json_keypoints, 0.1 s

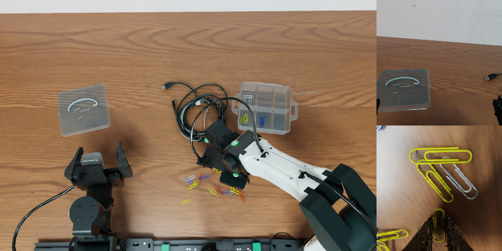R 211 -68 13, -1 -2 -100, 94 -33 0, 7. L 240 270 166, 99 11 -13, 12 -99 2, 86. Camera 41 30 897, 34 3 -94, 1 -100 -3
{"right": {"points": [211.9, -66.2, 133.3, 197.9, -63.6, 13.4, 223.3, -72.7, 13.3]}, "left": {"points": [121.4, 256.4, 181.8, 245.8, 217.2, 167.4, 233.5, 322.3, 164.9]}}

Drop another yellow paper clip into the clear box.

{"right": {"points": [214.8, -63.3, 161.3, 207.2, -58.8, 41.2, 226.0, -65.5, 41.5]}, "left": {"points": [121.4, 256.4, 181.7, 245.8, 217.2, 167.4, 233.6, 322.3, 164.9]}}
